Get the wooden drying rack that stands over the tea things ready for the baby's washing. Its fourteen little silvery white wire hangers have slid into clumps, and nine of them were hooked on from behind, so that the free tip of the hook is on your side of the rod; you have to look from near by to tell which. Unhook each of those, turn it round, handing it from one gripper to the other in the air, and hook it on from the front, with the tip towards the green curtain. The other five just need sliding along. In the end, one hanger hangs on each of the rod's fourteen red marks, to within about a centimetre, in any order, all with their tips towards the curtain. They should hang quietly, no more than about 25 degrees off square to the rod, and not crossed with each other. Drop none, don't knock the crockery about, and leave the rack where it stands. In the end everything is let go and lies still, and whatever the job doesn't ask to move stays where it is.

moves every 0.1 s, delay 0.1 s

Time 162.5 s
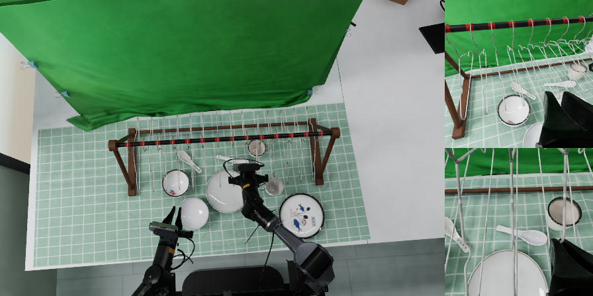C576 R523841317497570571600499505002 L462811276519537591598500479014

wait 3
R499502500
R498505500
R499505500
R499504501
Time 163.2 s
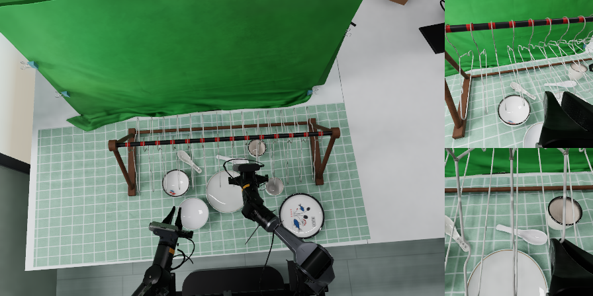C576 R523842316497571571600499506002 L462811276519536591598500479014

R500503502
R500502502
R500502501500501499514
R500502501500501499513
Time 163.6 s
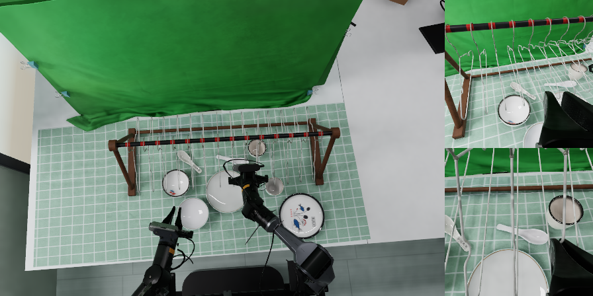C576 R523842316496571571600499506004 L462811276519536591598500479014

R500496495500501499509
R501491490
R502476482502501504500
R504463476504502508500
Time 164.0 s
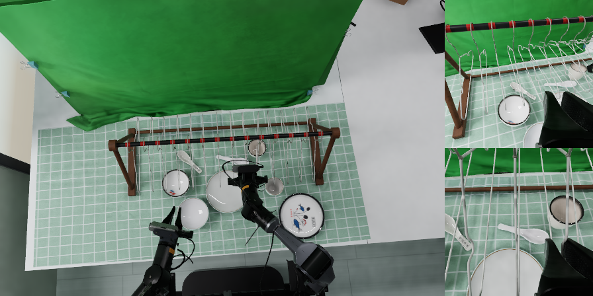C576 R522839314496570572600500506014 L462811276519536591598500479014

R514455467507502511500
R524454461509502511500
R543461455512500505500
R556467452514499499500
